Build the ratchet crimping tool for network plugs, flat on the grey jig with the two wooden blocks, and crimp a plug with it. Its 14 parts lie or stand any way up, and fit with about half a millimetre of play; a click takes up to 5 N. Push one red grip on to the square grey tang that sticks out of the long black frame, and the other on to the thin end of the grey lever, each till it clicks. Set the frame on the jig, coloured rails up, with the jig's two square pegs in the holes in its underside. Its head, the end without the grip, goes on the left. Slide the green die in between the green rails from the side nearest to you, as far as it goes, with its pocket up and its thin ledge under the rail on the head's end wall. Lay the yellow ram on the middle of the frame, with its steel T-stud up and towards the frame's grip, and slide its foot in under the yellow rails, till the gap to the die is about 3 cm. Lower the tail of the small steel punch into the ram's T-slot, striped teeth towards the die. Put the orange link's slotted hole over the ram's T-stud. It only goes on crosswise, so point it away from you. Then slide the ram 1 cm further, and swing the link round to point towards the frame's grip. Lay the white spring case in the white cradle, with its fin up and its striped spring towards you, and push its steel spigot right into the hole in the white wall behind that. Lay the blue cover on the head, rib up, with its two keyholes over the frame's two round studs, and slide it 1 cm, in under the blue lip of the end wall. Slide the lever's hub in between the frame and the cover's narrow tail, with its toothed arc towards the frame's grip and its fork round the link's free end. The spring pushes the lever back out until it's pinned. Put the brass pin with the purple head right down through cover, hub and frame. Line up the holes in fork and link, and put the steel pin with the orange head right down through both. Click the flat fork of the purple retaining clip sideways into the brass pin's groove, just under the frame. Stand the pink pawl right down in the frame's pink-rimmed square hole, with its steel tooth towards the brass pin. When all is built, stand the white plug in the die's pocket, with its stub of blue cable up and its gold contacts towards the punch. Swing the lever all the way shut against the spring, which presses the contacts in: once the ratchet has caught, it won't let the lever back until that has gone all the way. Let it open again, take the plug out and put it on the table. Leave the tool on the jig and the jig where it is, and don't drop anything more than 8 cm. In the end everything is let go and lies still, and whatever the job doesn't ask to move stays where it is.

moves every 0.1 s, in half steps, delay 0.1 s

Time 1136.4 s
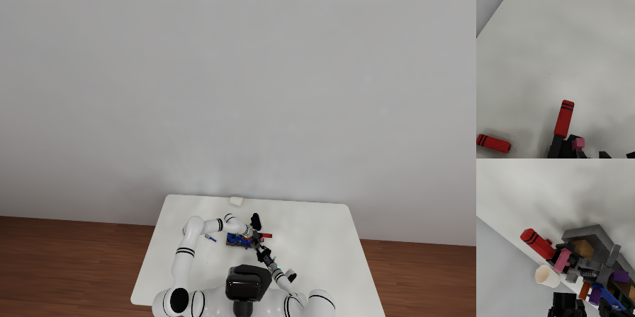C549 R529803340462549579430541442023e573747226 L527804351540591510519502402020e445706328

R496492541483516509500 L427486487507498503500e425484498
R494492527491512506500 L455486499e440506493
R496494529491512506500 L447494498504498501500
R501500532486514504500e528524546 L437492486502496502500
